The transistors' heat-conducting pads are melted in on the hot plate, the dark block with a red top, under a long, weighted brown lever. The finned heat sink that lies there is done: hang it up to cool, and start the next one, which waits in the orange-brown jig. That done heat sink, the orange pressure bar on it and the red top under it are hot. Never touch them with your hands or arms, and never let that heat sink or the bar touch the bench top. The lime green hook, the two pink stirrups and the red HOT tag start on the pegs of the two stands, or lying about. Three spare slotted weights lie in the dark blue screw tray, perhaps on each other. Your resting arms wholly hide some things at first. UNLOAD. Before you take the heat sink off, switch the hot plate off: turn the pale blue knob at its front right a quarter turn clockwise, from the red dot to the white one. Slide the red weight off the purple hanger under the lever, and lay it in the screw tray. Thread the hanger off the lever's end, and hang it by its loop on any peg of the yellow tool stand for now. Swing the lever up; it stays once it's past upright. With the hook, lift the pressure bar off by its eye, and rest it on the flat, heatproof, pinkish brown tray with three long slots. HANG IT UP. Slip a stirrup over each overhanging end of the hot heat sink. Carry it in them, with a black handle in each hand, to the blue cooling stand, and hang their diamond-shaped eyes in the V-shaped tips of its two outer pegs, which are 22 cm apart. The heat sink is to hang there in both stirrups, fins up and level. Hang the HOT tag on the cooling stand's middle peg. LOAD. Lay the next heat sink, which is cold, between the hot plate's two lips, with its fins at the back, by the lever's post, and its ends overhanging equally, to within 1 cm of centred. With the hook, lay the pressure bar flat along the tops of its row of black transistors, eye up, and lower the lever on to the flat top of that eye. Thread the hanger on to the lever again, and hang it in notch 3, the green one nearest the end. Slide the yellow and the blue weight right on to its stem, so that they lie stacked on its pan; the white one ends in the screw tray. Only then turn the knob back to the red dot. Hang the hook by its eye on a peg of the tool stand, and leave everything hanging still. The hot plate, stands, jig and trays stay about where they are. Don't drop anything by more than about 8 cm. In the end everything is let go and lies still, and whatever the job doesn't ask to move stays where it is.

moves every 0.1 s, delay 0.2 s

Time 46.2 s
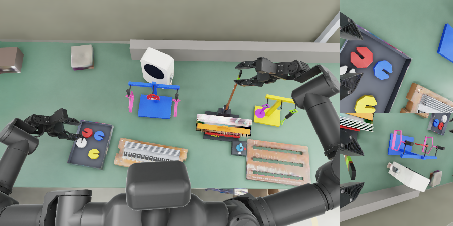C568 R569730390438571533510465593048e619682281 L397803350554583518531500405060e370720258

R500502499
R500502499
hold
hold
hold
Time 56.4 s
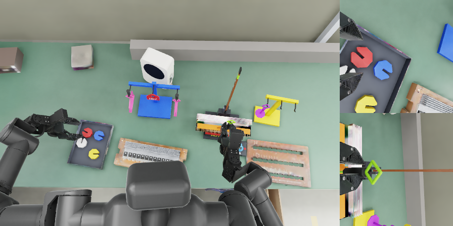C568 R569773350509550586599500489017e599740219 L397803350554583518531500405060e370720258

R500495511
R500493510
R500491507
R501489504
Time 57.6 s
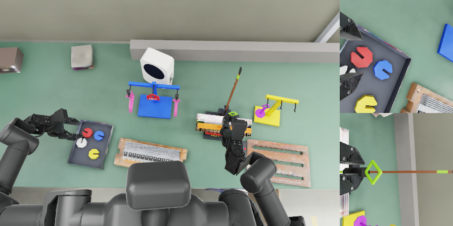C568 R569760355508551586600501490017e601742229 L397803350554583518531500405060e370720258

R500495502
R500495501
R500496501
R500496501
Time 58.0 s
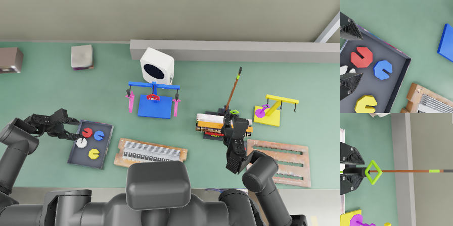C568 R570759355508550586599501490017e602742230 L397803350554583518531500405060e370720258

R500497501
R500498501
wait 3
R505498503
R509498506
R514499506
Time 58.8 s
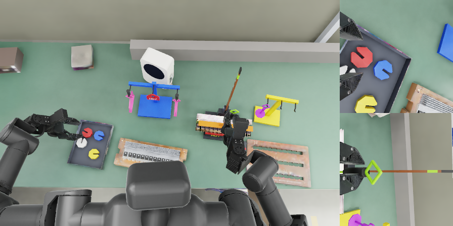C568 R570758356508549587600501490017e602741230 L397803350554583518531500405060e370720258

R516500504
R520501500
R522503497
R525504491
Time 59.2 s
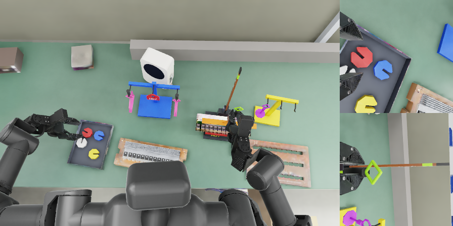C568 R575756358508549587600501491017e604740229 L397803350554583518531500405060e370720258

R528504487
R533506480
R537507476
R541510471
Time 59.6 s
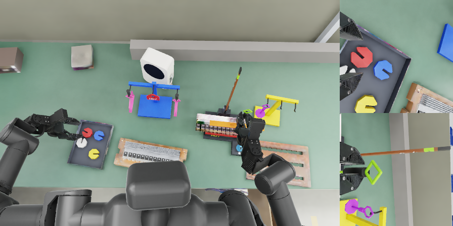C568 R584757355507549587600501491017e603736221 L397803350554583518531500405060e370720258

R542511468
R543514467499503500490
R543515468498503500490
R542517469
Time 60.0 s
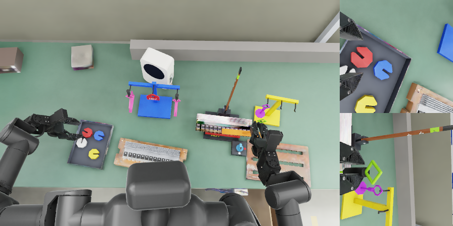C568 R599758344507548588600501492017e598729205 L397803350554583518531500405060e370720258

R542516471
R540518474
R537518478
R535518482e492501495
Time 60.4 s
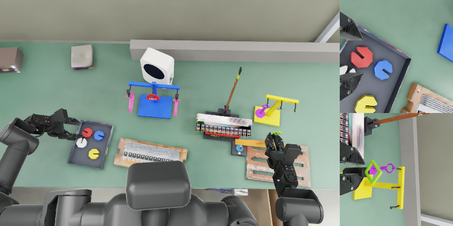C568 R614764334508549587600500491017e592723195 L397803350554583518531500405060e370720258

R533518485e495504498
R531516491
R528516494
R522515497
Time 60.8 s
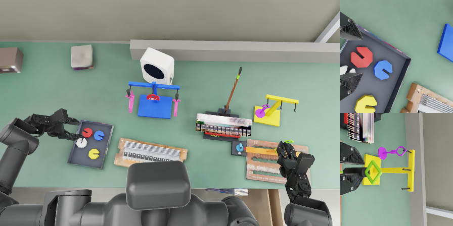C568 R628770327509549587599500490017e590723194 L397803350554583518531500405060e370720258

R518514499
R512510500
R509508500
R504505500
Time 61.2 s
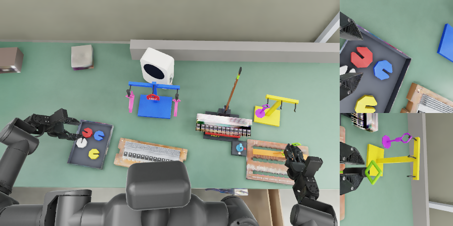C568 R637775326509549586599500489017e592724196 L397803350554583518531500405060e370720258

R501503499
R499502499
R499502499
R499502499
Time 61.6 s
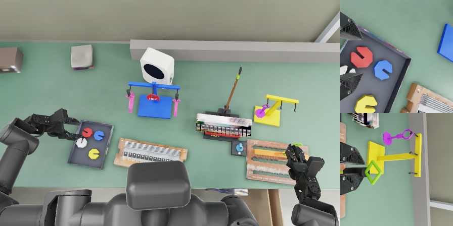C568 R638776327509549586599500489017e592725197 L397803350554583518531500405060e370720258

R500502499
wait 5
R499506500
R499512500500501500490
R499514500
R500511500
R501509500
R501508500
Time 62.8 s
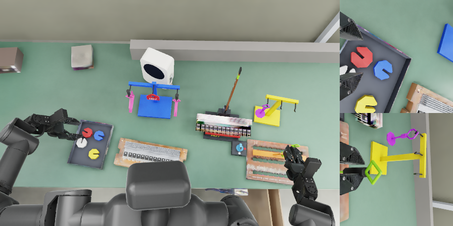C568 R638781326509550586599500489017e592726197 L397803350554583518531500405060e370720258

R501508500
R500509500
R499509496
R499509492
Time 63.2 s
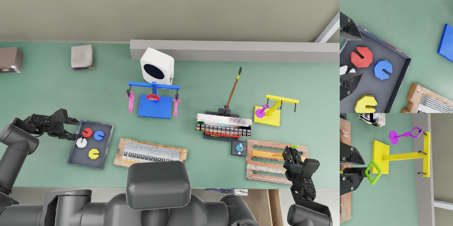C568 R638784326510549586599500489017e591727197 L397803350554583518531500405060e370720258

R499508489
R499506489
R499505491
R499502492
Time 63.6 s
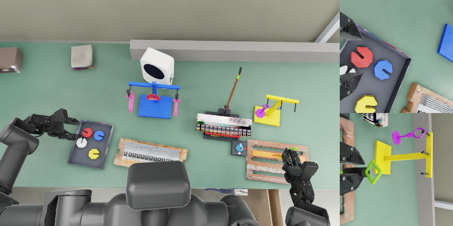C568 R638786324510549587599500489017e590728197 L397803350554583518531500405060e370720258

R499501492
R500499492
R500499491
R500499494
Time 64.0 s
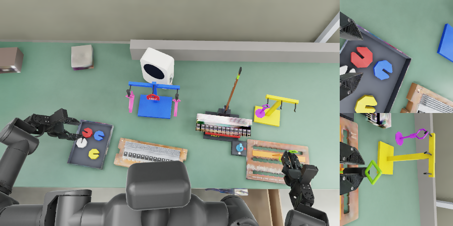C568 R637786321510549587599501489017e588727195 L397803350554583518531500405060e370720258

R500501497
hold
hold
hold
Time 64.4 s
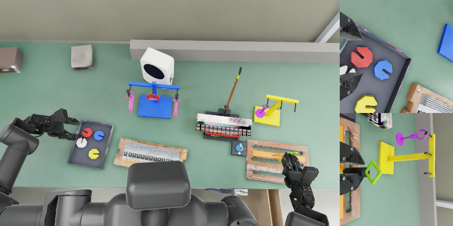C568 R637786320510549587599500489017e587726194 L397803350554583518531500405060e370720258

R500492498
R500484497
R501480497500501499490
R501482496500502499490
R501483503500503500490
R502483509
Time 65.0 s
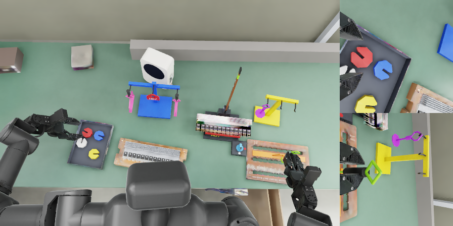C568 R637780319510549587599500488017e587724192 L397803350554583518531500405060e370720258

R502484520
R504486529500501499490
R505493541
R506499550501501499490
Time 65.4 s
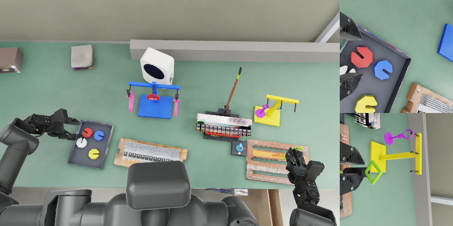C568 R638774324513550586599501485017e590723195 L397803350554583518531500405060e370720258

R507508557
R507513560501501501490
R506513553
R505513545
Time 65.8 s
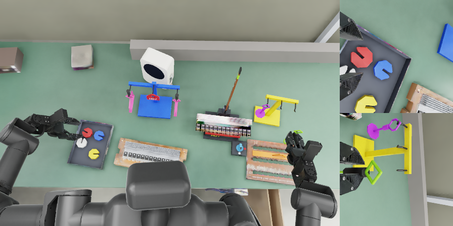C568 R641775343515549586598500483017e600729209 L397803350554583518531500405060e370720258

R504510532
R503506522
R502503511
R501501504
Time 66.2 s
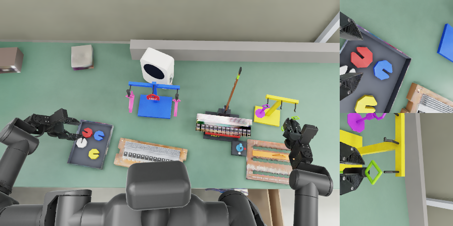C568 R643780359515549586598501482017e606734223 L397803350554583518531500405060e370720258

hold
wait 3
R502500506499500500490
R503501512498500500490
R502501515
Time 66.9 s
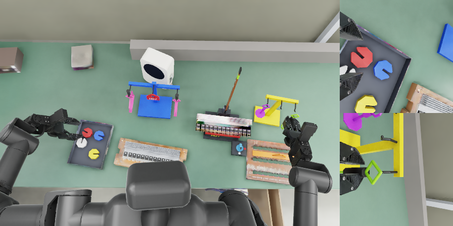C568 R643781361515549586598501482017e607734226 L397803350554583518531500405060e370720258

R501502515
R501504511
R501505509
R501508505
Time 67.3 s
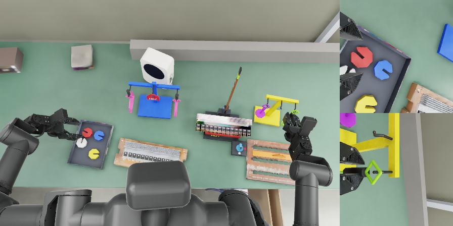C568 R644781366515550585598500482017e609734231 L397803350554583518531500405060e370720258

R500509502
R499506500500500501515
R498503500500500501515
R499502499500500500513
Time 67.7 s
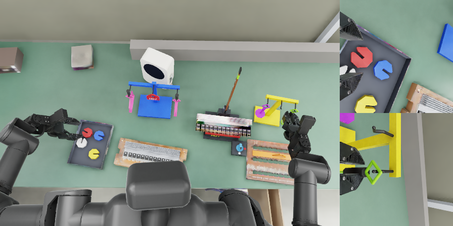C568 R645784368515550585598500482017e609735233 L397803350554583518531500405060e370720258

R499502499500500500506
R499502499
R499502499
hold
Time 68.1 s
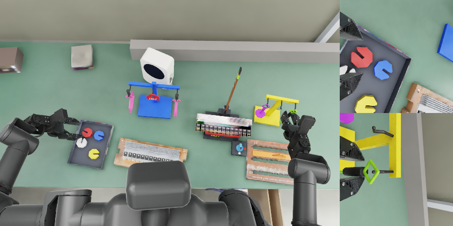C568 R645784368515550585598500482031e609735233 L397803350554583518531500405060e370719258

hold
R498495491 L508494504502498498500
R496490482 L516488508503497495500
R497486477 L531478515506495489495
R497485475 L541471521509492485495
R491487482499499500500 L548467522509492483489
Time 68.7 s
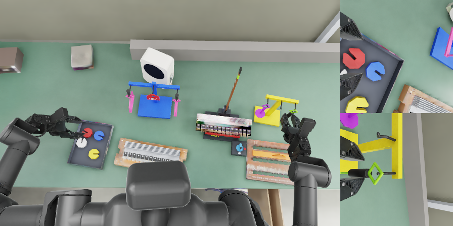C568 R643782364515550585598501483031e608734229 L402799353557579523535502406060e369719257

R486490489499498500500 L549466523509491482491
R471490496499494499500 L551465525510491481487
R458490499499492499500 L551465523510491481491
R445487503499489499500 L551464524510491482488
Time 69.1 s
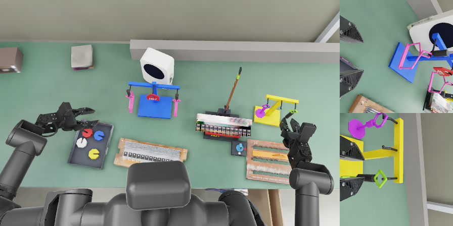C568 R638778358512551585599501485031e607732222 L421785363570558541548504412049e371724254

R439487504498488499500 L550464524510491482491
R435488506497487499500 L544467521509492484494
R434488507498487499500e504502511 L538471518508494486500
R434488509498487498500e504504516 L527479512506496490500
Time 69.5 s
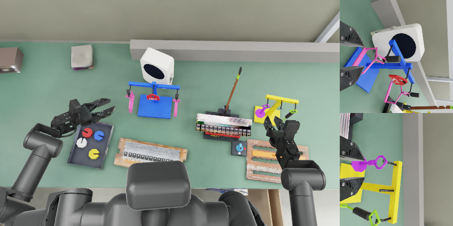C568 R615773359500554584600500500031e608730221 L440771373575532558561502420037e378735253

R434487511499487499500 L519486508504497493500
R434487513499486499500 L509492504502499497500
R435489512498486499500 L504496501
R434488513498486499500 L501498501
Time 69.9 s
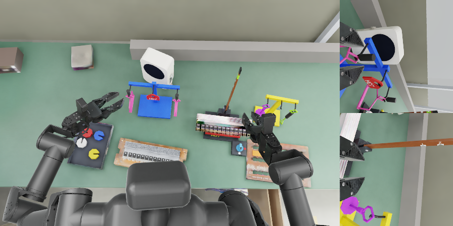C568 R589770362486557581598499518031e610731228 L450764378574518564565500424036e384742253

R435488514499486499500
R438488514499487498500e501505547
R441489513499488498500e495508549
R442487514500488500500
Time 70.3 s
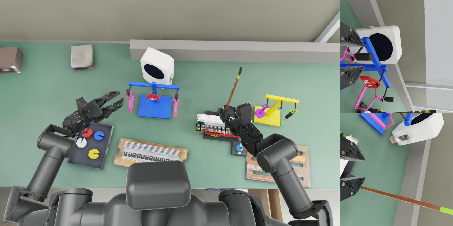C568 R560767366470561573592499538031e614730246 L450763378575518564565500424036e385743254

R445489513500489500500
R443488513499489499500
R439487513499488499500
R445486513500489500500
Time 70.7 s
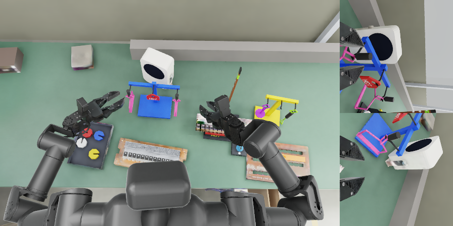C568 R536765370459563566585500553031e609734265 L450763378575518564565500424036e385743254

R452488511500490500500
R467491508500493500500
R478493505500496500500
R491497503
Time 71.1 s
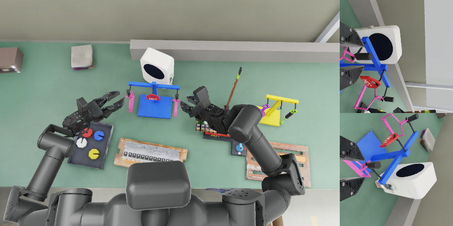C568 R519761373451564559578500563031e601737280 L450763378575518564565500424036e385743254

R497498501e502495504
Re504494501
R503500502
R502499502
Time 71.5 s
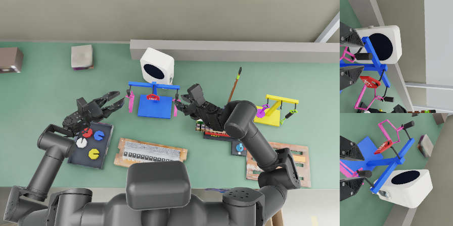C568 R514760374450564558576501565031e598736284 L450763378575518564565500424036e385743254

R501499501
hold
hold
hold
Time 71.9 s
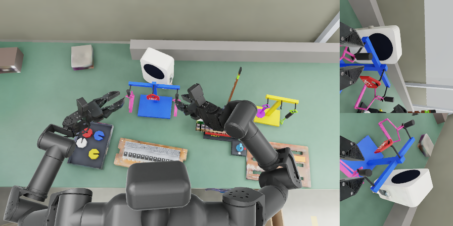C568 R515760374450564558576500565031e599736284 L450763378575518564565500424036e385743254

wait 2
R495508508 L509502507
R490515515 L518504515
R485517513 L520504517
R486515510 L517502515
R491508505499499501469 L509501509500500499464
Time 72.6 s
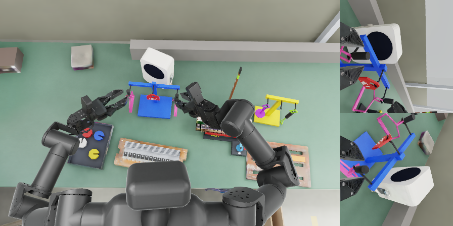C568 R513764378451564559576499565031e597736286 L455764382575518564565500424036e387745257

R495503500499499501469 L503500503500500499464
R498499500500500500479 L499500501500500500475
R499500501500500500485 L500500500500500500485
R499500501500500500485 L500500500500500500485
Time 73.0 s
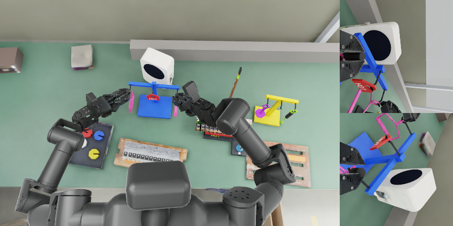C568 R510767380450564558576501565016e595737287 L458765385575517564565499424016e390747261

R499500501500500500485 L500500500500500500485
R499495501 L500495500
R499490501 L500490500
R499488495 L500488494
R499489490 L498489489
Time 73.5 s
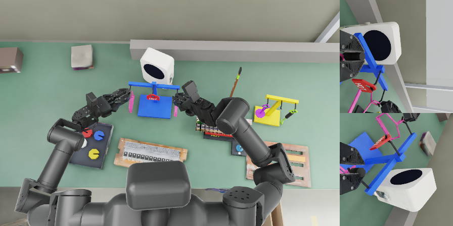C568 R510766380450565557576500565016e595737288 L458765385575518564565499424016e390747260

R497494482e508499492 L497495482
R498498478e510499489 L497498478
R500501486 L498499486
R499500495 L499499495
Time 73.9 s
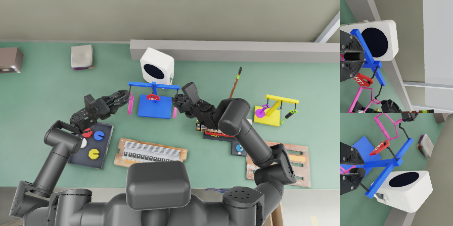C568 R510762375450564558576500565016e595737287 L458761380575517564565499424016e387745257

R500499500 L500498500
L500498500
L500498500
L500498500
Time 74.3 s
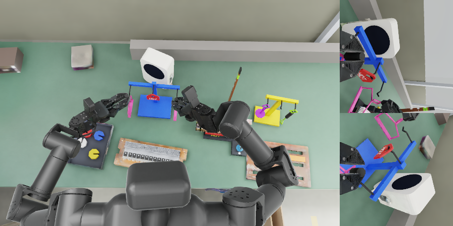C568 R510763373450565558576500565016e597737285 L458761377575518564565499424016e386744254

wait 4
R509499494 L507503495
R519498489 L515506489
R538498482500501497490 L533512478
R549497475500501496490 L545516471
R553496475500501496490 L556519468
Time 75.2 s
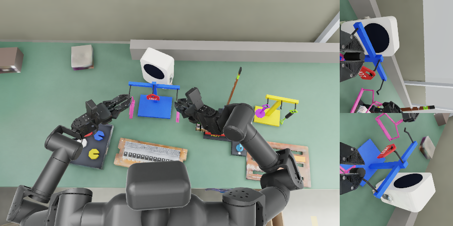C568 R517762369450565557576500565016e604733279 L463763374574517565566501425016e388746251

R551496476500501496490 L559520471499502500490
R547496479499501497490 L564518475
R542498481499501497490 L565516480
R539498483499501496490 L567512487500502499490
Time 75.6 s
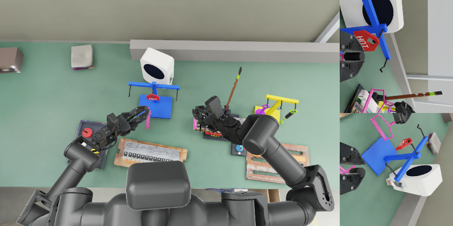C568 R534759360453566558576497565016e617722265 L482770364574518564565501424016e394751248

R537499483499501497490 L567511491
R539497485499501497490 L566510499500502499490
R540496484 L566508503
R547493484500501497490 L556503509500502500490
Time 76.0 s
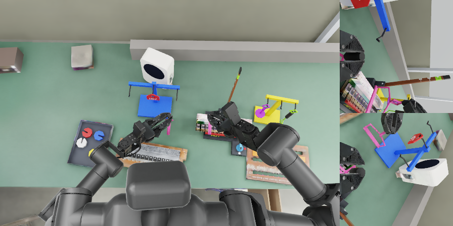C568 R549757354455568558576494565016e622714250 L508775360575517563564501423016e408759251

R554492482500502497490 L548501511
R559493483500502496490 L531500512
R562495483499502496490 L522499508
R560500486498502496490 L510501504e500497515
